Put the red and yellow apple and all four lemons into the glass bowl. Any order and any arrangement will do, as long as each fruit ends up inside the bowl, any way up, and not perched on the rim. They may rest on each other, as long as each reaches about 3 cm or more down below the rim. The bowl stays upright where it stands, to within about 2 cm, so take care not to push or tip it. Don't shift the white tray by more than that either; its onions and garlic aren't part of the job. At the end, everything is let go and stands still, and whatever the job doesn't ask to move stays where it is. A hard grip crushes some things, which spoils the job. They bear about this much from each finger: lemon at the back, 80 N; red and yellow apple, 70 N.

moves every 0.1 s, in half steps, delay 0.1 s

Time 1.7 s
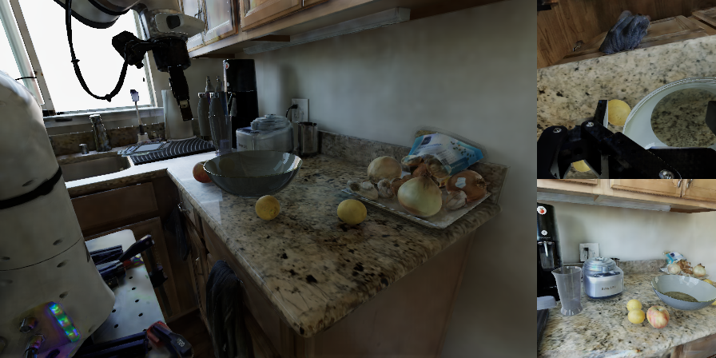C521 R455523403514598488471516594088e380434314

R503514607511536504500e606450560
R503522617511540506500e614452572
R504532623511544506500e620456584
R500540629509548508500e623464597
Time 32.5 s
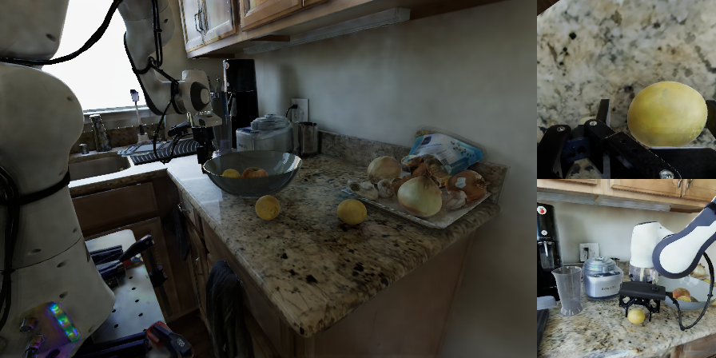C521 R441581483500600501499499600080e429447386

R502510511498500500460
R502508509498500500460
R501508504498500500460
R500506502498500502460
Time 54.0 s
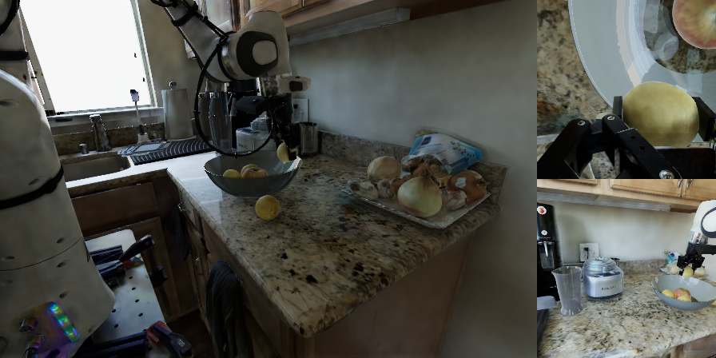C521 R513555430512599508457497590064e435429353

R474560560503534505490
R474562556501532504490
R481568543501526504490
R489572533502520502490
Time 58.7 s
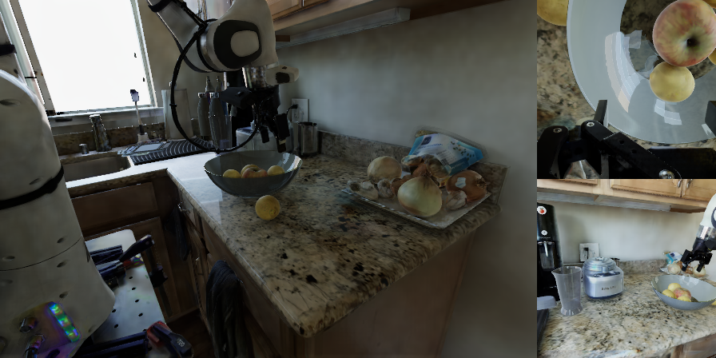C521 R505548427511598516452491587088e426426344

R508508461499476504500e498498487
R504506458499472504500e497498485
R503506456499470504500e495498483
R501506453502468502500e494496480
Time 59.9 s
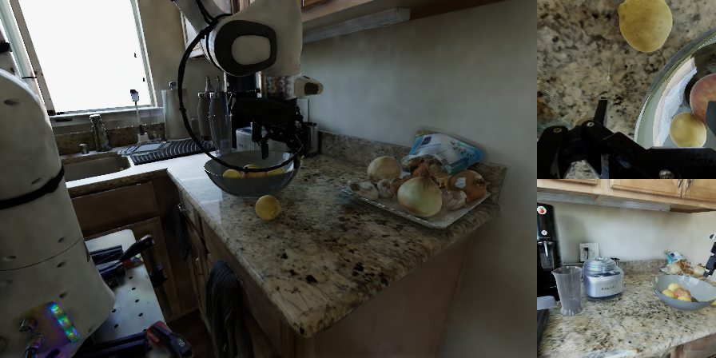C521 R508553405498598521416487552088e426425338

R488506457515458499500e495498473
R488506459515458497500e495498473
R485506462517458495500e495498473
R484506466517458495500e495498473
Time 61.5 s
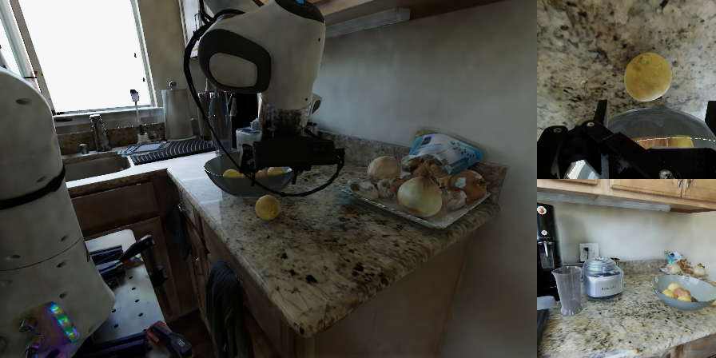C521 R502557386486589544402494482088e424424328

R496498497507494495500e498500487
R498498500505496497500e500500490
hold
hold
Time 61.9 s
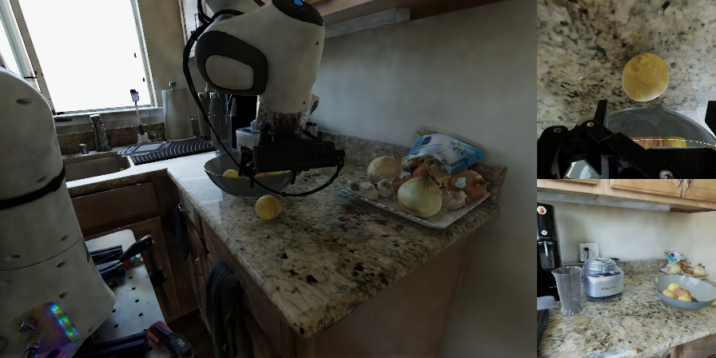C521 R502557386487588546402496478088e424424327

hold
hold
hold
hold
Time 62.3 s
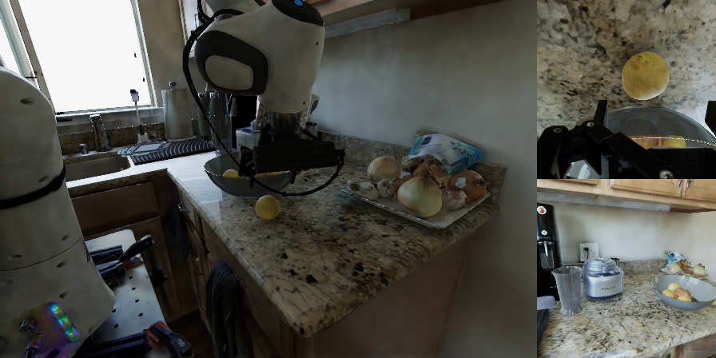C521 R502557386487588546402497478088e424424326

hold
hold
hold
R498522510
R496544520
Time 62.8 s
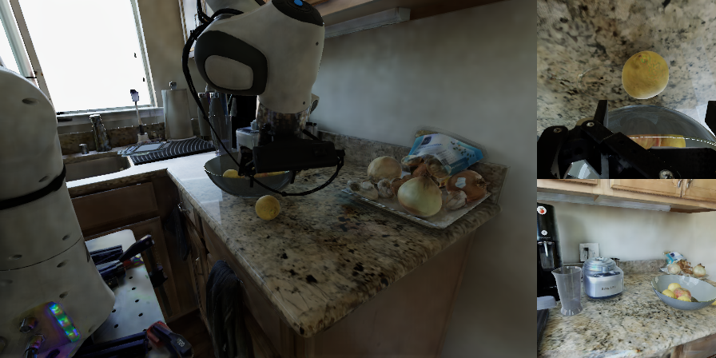C521 R501557386487587547402497478088e424425326

R494564527
R494580527
R499590526492500500500
R503592527490500500500
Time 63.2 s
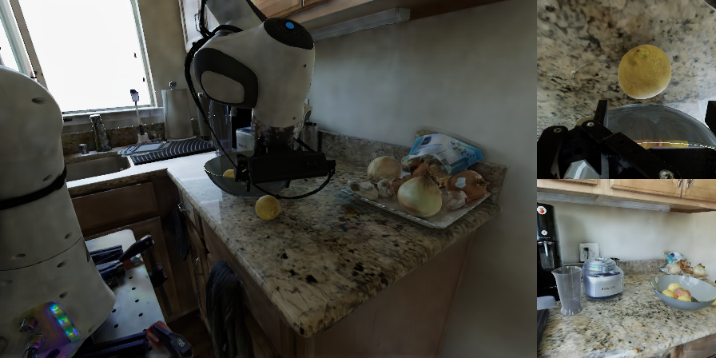C521 R499563391487586550402497479088e427425331

R507590528490498500500
R512586529490498498500
R515576528492498498500
R516568524492498498500
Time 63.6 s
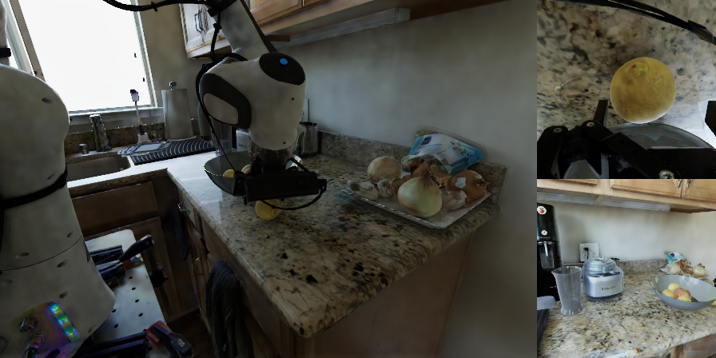C521 R496573395486586549402496479088e433427343

R517554516492498498500
R516540511494500499500
R516528509
R515520507
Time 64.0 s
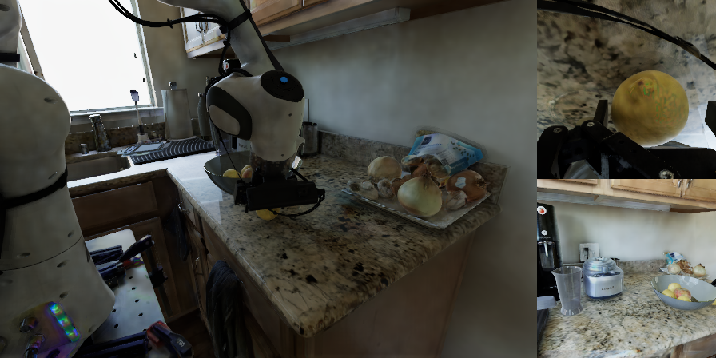C521 R496579397486587548402496479088e437429350

R513516505
R511514504
R511514504496498499460
R510514502496498499460
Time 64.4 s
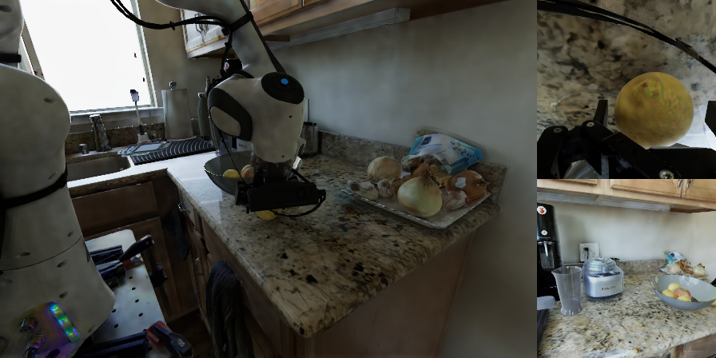C521 R497580398487587547402497479085e438430352

R508512502496500499460
R506508499498500500460
R503504496500500500460
R501502496500500500460
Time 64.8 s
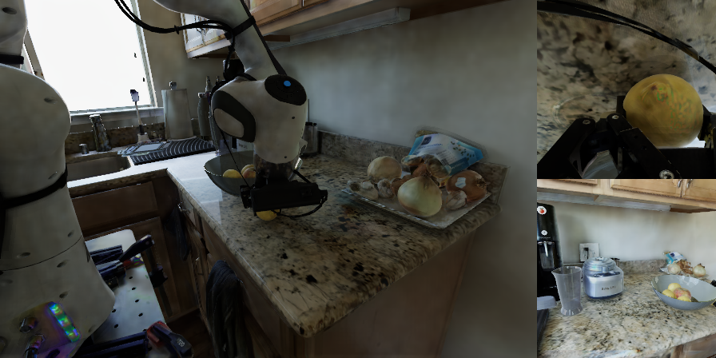C521 R498581399487588546402497478058e438431354

R501500496500500500460
R501500496500500500460
R501500496
R501500496
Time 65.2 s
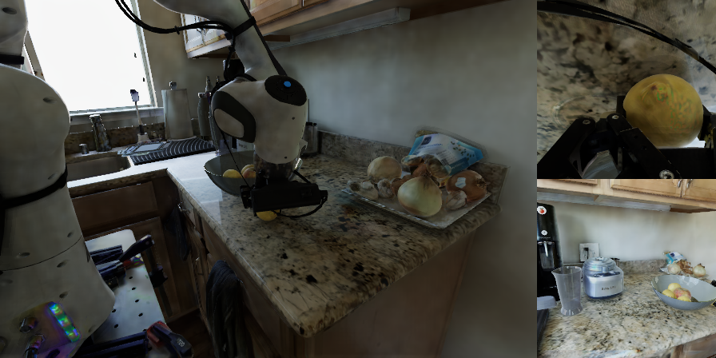C521 R498581399487588546402497478058e438431354

R501500496
R501500496
R504476482
R506452471
R509414455496506501490
R506378448494512501490
R493346466490522500490
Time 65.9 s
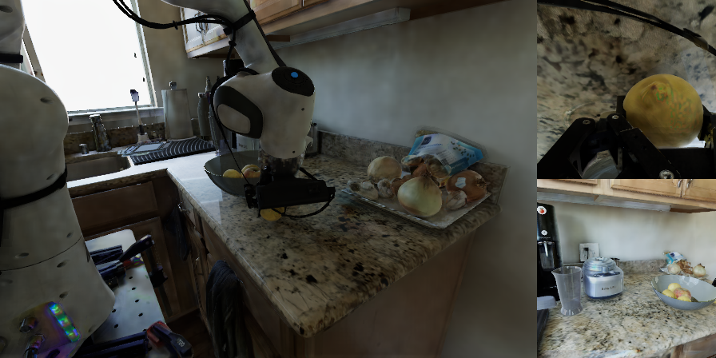C521 R502577391487590541402495478058e435429346

R474328487488530500490
R465364503494526499490
R452384527494526499490
R443404541490526500490
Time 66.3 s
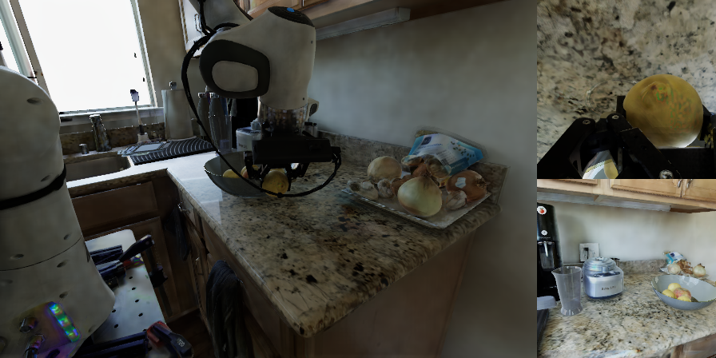C521 R503559389491593535401495489058e426425331

R450436535489520502490
R459458522494512501490
R471476504498508502490
R477486493499506504490
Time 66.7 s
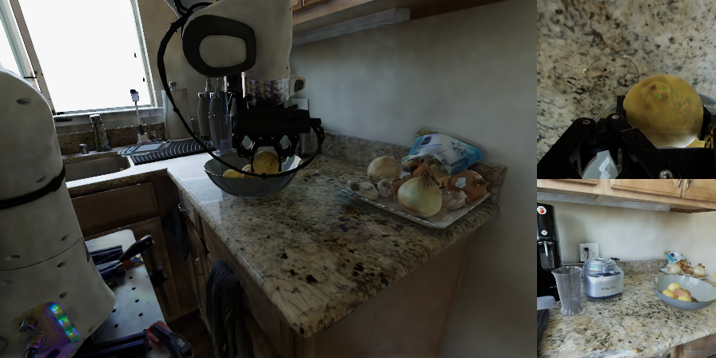C521 R499551395495595532400495497058e417424325

R481488492
R480486496
R482486500
R485486501
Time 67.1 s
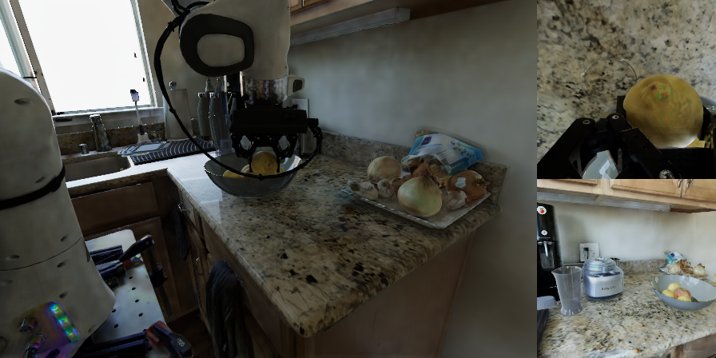C521 R498551394495595531400494500058e416424323

R489490502
R496496501
hold
R502504500
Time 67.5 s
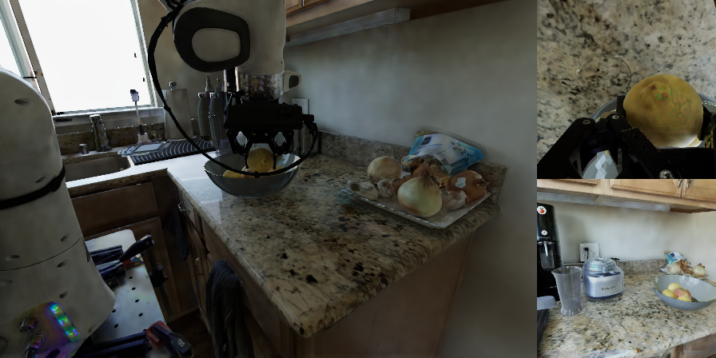C521 R496549394494594532400494500058e414424321

R502504500
R504504501
R504504501
R504504501
R504504503
R504504503
R504504503
R504502503
R504500503
R505498503
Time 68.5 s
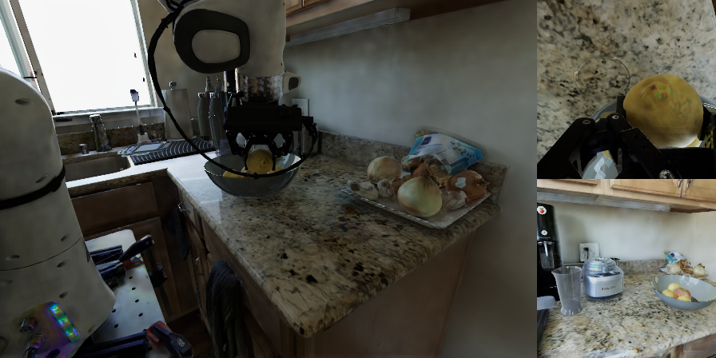C521 R496549394494595532400493500058e415424321

R505498503
R505498503
hold
hold
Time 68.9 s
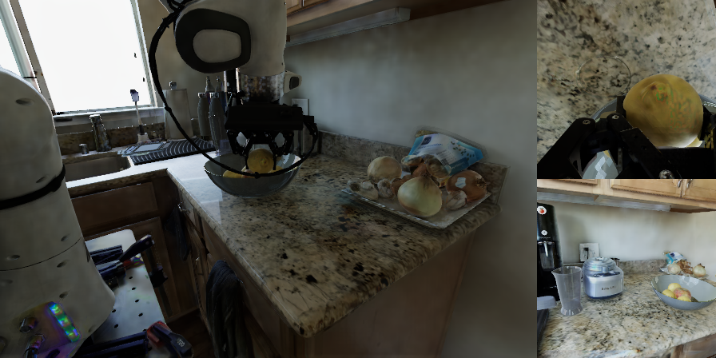C521 R496549394494595532400494500058e415424321

hold
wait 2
R491496525495498497490
R482494547488498498490
R475498571480500496490
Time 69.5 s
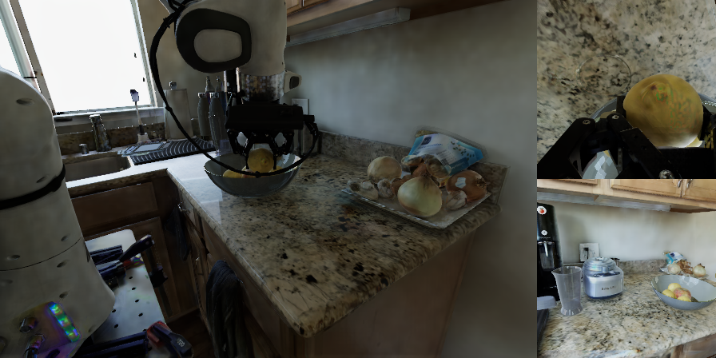C521 R496549395494595531400494499058e415424322

R471504582476500495490
R474522578475502495490
R477538573472502496490
R486558558472504496490
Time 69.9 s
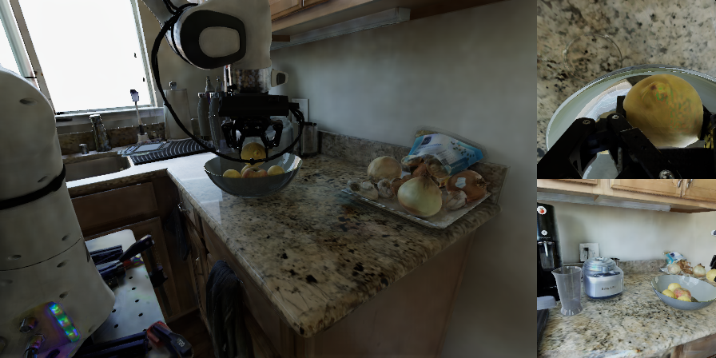C521 R491549407496598521400496498058e416424328

R492572549473504494490
R498582542475504495490
R498588538476502495490
R500586531482502496490
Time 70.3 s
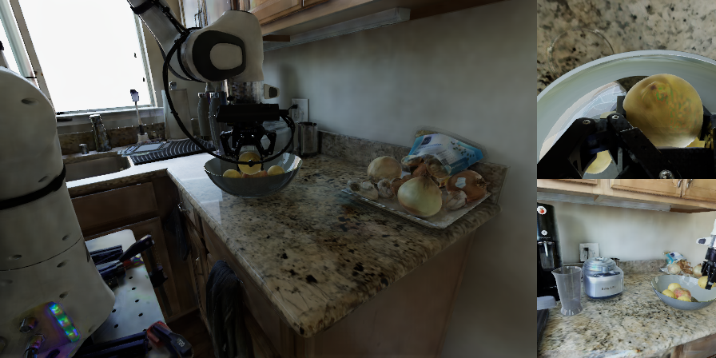C521 R488558414498600507400498498058e423425340

R503584523486502497490
R505564515493504496490
R506546509
R505524507498504498515
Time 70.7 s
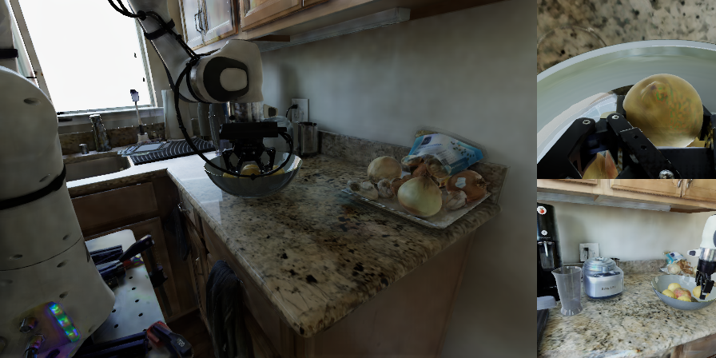C521 R488570416499600500400499498058e429427350

R503508507500502498515
R501498504500502498515
R499496504500502498509
hold
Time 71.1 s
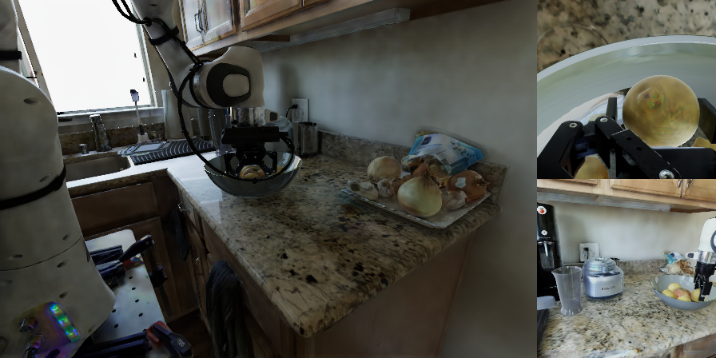C521 R489572417499600500400499498073e431428352

R496500499
R494500499
R496500497
R499500496
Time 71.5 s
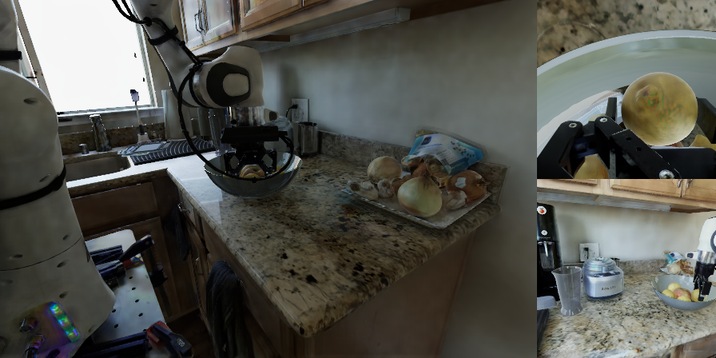C521 R488572418499600500400499499073e431428352

R499500494
R499500494
R499468494
R499434496
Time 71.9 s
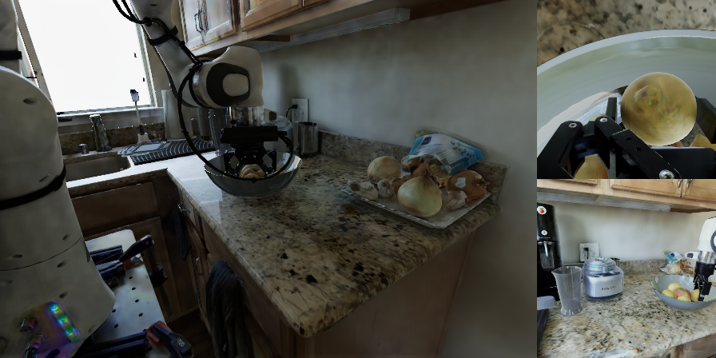C521 R488572418500600499400500499073e431428352

R494392507500500500515
R488358518500500502515
R481346545500500502512
R472348568
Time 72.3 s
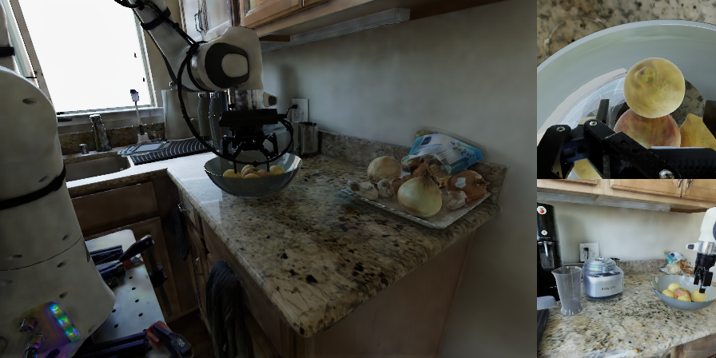C521 R489560420500600500400500500087e426426346

R466370579
R464392585
R476434558
R485466534
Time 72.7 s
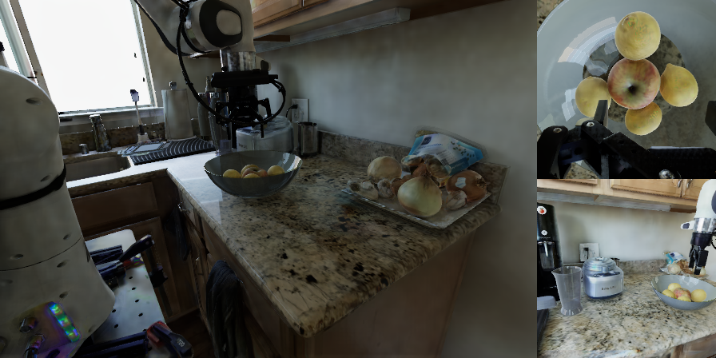C521 R484539432501600502400501500088e421425341

R493490513495500505500
R497500504495500505500
R497500504495500503500
R497500505
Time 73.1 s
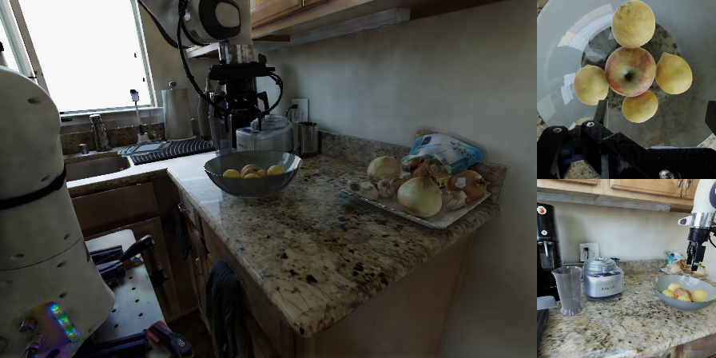C521 R484537433501600501400501500088e420425341

R497498505
R499498506
R499500504
hold
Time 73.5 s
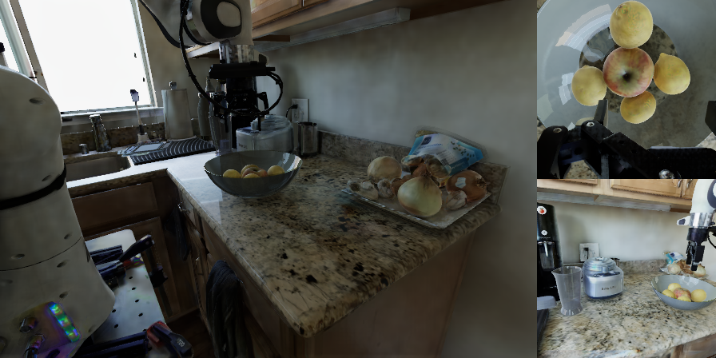C521 R484537433500600500400500500088e421425342

hold
hold
hold
hold
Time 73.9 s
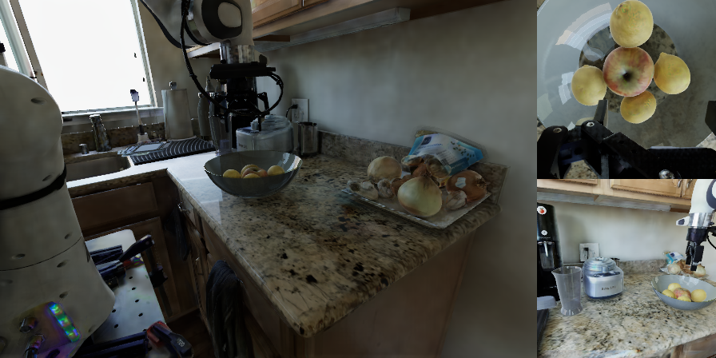C521 R484537434500600500400500500088e421425343

hold
hold
hold
hold
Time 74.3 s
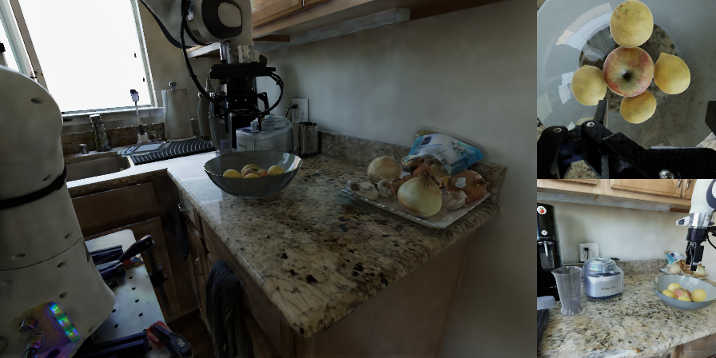C521 R484537434500600500400500500088e421425343

hold
hold
hold
hold
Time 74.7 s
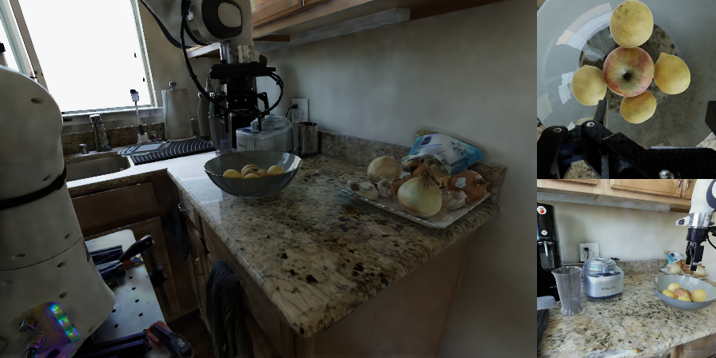C521 R484537434500600500400500500088e421425343

hold
hold
hold
hold
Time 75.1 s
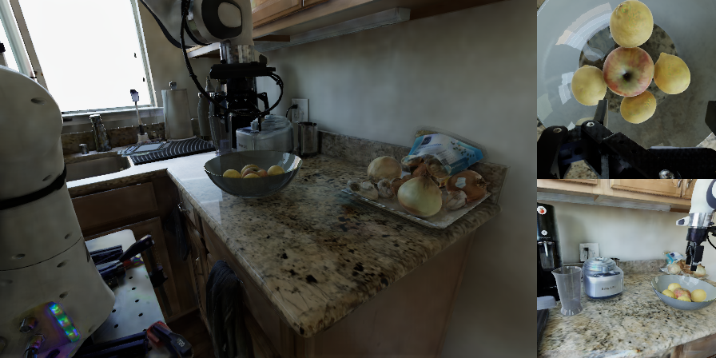C521 R484537434500600500400500500088e421425343

done
